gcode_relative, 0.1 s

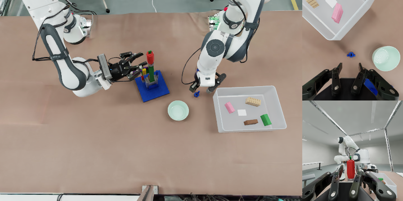R 417 -13 334, -33 91 25, 94 34 0, 46. L 446 270 95, 1 0 -100, 74 -68 1, 60. Camera 871 50 1022, -35 -4 -94, 0 100 -4

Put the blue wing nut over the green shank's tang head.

T1 G91 G1 X0.0 Y0.0 Z0.0 A0.0 B0.0 C0.0 S45.6
T2 G91 G1 X2.4 Y2.5 Z-7.7 A-0.1 B0.4 C0.0 S72.3
